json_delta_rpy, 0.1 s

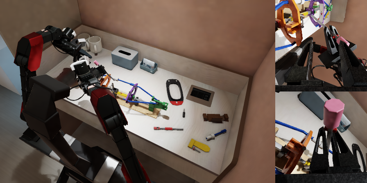R 353 120 202, 91 28 -31, 41 -70 58, 6. L 357 204 219, 20 -90 -39, 5 -39 92, 36. Camera -192 -428 854, 57 35 -74, 52 -85 0

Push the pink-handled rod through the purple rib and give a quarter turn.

{"right": {"position": {"x": -0.9, "y": 0.9, "z": 0.5}, "rotation": {"roll": -1.6, "pitch": -1.4, "yaw": 1.6}, "grip": 0.00}, "left": {"position": {"x": -12.0, "y": 1.8, "z": 5.6}, "rotation": {"roll": 0.0, "pitch": 0.7, "yaw": 0.5}, "grip": 0.35}}
